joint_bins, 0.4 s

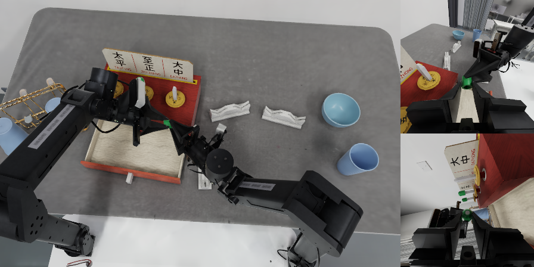R joints 54 101 38 63 8 100, 308 67 172, 70 71 -4, -17 11 -98, 22. L joints -11 92 68 -41 56 51, 312 90 180, 6 -86 -52, -97 -16 17, 22. Camera -1 -8 876, 38 0 -92, 5 -100 2

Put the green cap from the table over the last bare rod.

128 128 128 127 128 129 13 128 128 128 128 128 128 110
